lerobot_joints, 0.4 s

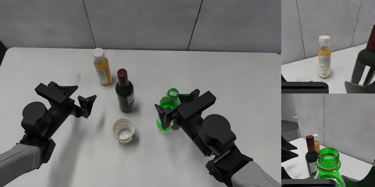R joints 35 74 36 32 0 0, 340 -70 190, 82 57 -11, 57 -82 0, 60. L joints -8 88 29 52 19 1, 403 196 116, 88 -46 -12, -46 -89 2, 74. Camera 50 -7 796, 46 2 -89, 3 -100 -1
{"right_j1.pos": 35.0, "right_j2.pos": 74.5, "right_j3.pos": 35.8, "right_j4.pos": 32.4, "right_j5.pos": 0.2, "right_j6.pos": -0.1, "right_grip.pos": 81, "left_j1.pos": -8.2, "left_j2.pos": 88.1, "left_j3.pos": 28.5, "left_j4.pos": 52.4, "left_j5.pos": 19.4, "left_j6.pos": 1.4, "left_grip.pos": 100}

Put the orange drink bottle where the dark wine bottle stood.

{"right_j1.pos": 35.0, "right_j2.pos": 74.4, "right_j3.pos": 36.0, "right_j4.pos": 32.3, "right_j5.pos": -0.2, "right_j6.pos": -0.2, "right_grip.pos": 76, "left_j1.pos": -7.5, "left_j2.pos": 101.4, "left_j3.pos": 39.9, "left_j4.pos": 55.1, "left_j5.pos": 21.0, "left_j6.pos": 2.1, "left_grip.pos": 100}
